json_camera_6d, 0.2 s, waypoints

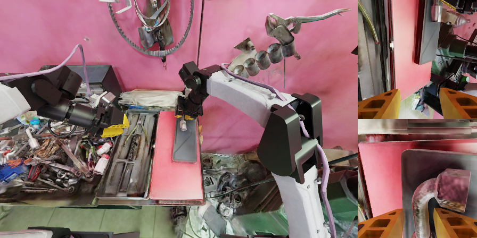R 16 -12 603, -33 46 82, 94 20 27, 29. L -177 27 437, 73 32 60, 67 -50 -55, 38. Camera 557, -1 -61 -79
{"right": {"position": [0.016, -0.012, 0.603], "rotation": [0.047, -0.865, 0.500, 0.942, 0.205, 0.266], "gripper": 0.029}, "left": {"position": [-0.177, 0.027, 0.437], "rotation": [-0.121, -0.807, 0.579, 0.672, -0.496, -0.550], "gripper": 0.038}}

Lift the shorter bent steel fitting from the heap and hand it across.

{"right": {"position": [0.041, -0.031, 0.555], "rotation": [0.047, -0.864, 0.502, 0.942, 0.206, 0.266], "gripper": 0.029}, "left": {"position": [-0.266, 0.033, 0.444], "rotation": [-0.235, -0.849, 0.474, 0.813, -0.439, -0.383], "gripper": 0.038}}
